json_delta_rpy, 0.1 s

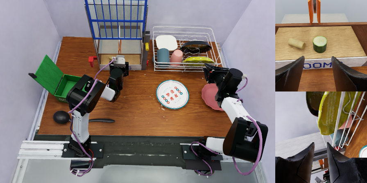R 404 -326 199, 96 1 -29, -29 0 -96, 24. L 481 140 96, 100 -2 -5, -2 -100 0, 52. Camera -168 68 934, 49 -3 -87, 1 -100 5

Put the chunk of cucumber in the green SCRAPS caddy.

{"left": {"position": {"x": 10.5, "y": -1.0, "z": -1.5}, "rotation": {"roll": -0.2, "pitch": -0.2, "yaw": 0.5}, "grip": 0.60}}
